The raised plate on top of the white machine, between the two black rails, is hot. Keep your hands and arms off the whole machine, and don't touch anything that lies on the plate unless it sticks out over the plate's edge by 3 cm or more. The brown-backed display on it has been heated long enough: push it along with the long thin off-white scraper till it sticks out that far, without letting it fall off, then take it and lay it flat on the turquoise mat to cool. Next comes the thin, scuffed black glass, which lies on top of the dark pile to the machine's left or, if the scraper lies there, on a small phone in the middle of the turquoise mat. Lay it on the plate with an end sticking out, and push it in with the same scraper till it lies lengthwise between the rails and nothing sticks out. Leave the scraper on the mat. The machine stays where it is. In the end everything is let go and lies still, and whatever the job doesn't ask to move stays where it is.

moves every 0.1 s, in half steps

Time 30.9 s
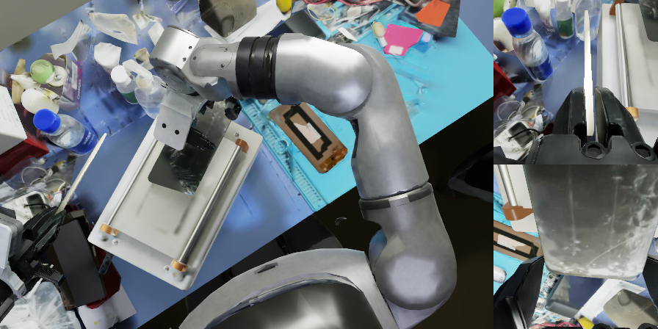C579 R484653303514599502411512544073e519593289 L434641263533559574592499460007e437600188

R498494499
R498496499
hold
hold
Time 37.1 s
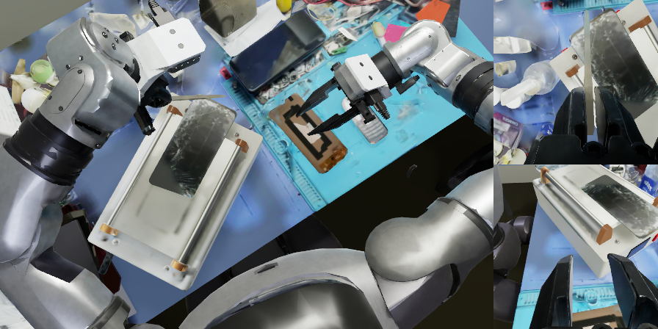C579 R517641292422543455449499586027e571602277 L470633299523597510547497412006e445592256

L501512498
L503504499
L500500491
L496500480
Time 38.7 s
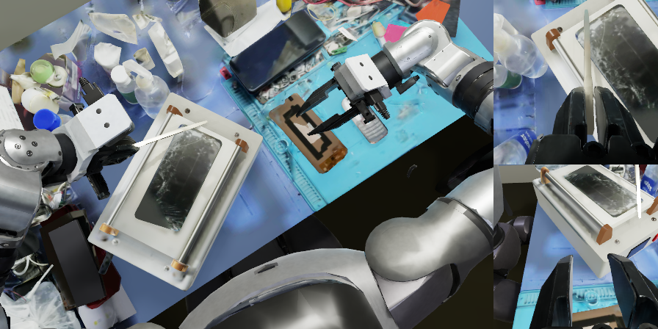C579 R517641292422543455449499586027e571602277 L458642284548583526549499413006e428603229

L502498481502504495494
L500498480
L498500479
L496502479
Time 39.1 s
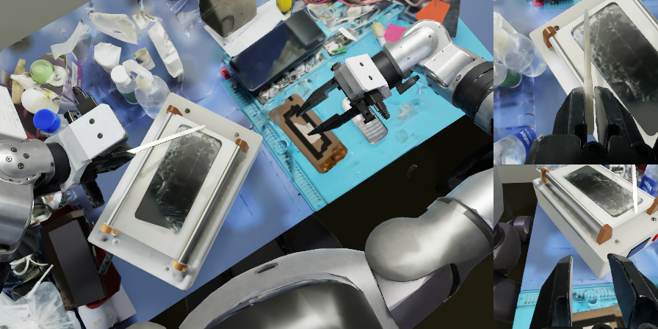C579 R517641292422543455449499586027e571602277 L457641282549583528548501412006e427602225

L497504477
L497504477
L501504483
L504504491
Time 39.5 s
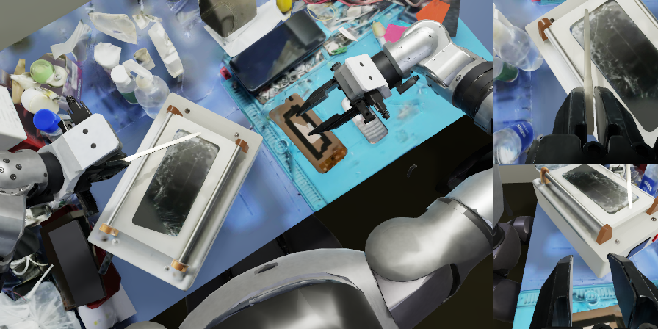C579 R517641292422543455449499586027e571602277 L456641280549583528548501412006e427601222

L505504494
L505504494
L505504494
L505504494
L504502495
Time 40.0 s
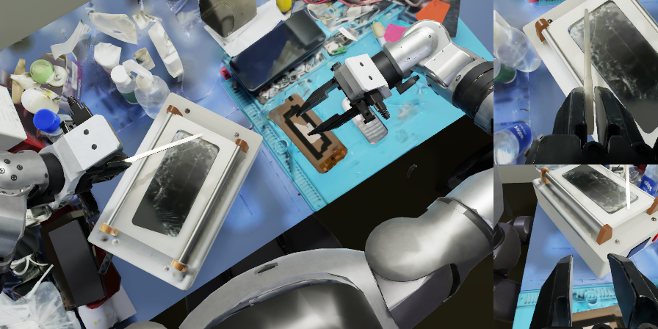C579 R517641292422543455449499586027e571602277 L456641279550582527548500412006e427601222

L502502496
hold
hold
R492500494 L503492503
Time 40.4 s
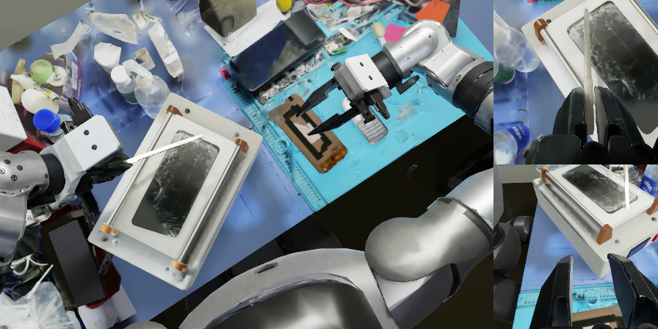C579 R516641292422543455449499586027e571602277 L457641279550582526548499412006e427601222

R483502490 L507484510
R478502486 L516468514498502495494
R478504486 L524454515499504488494
R487504490 L561478514502508472494
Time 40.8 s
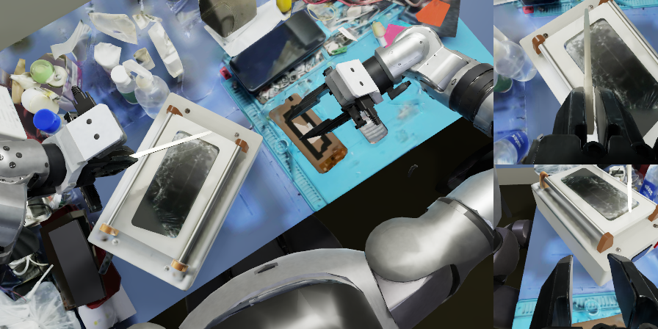C579 R513641290421542455450499586027e571601277 L461637280555580523545494411006e427602226

R494504495 L596508510506510457494
R498504499 L621528504519506454494
L632526500531500459494
L623520498536492468494
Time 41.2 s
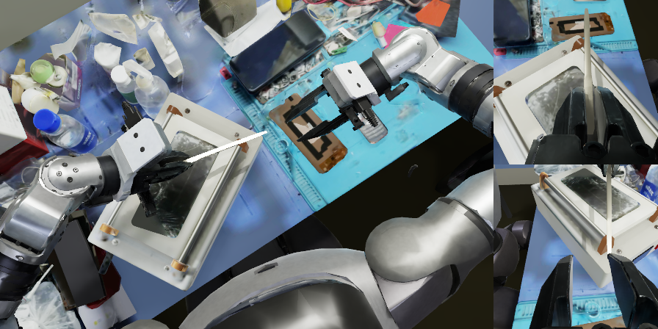C579 R513641289422542455450499586027e571601277 L480644280573562528543490410006e427611227

L612516500535488472494e511574500
L583504500527486479494e511562500
L558494502524486486494
L529490504516490494494
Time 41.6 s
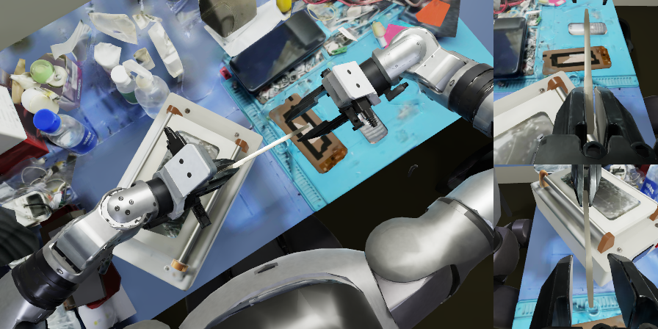C579 R513642290422543455450499586027e571601277 L494647279577549541549496413006e429620226

L514492502508496497494
L506494501
L505496498
L505496498
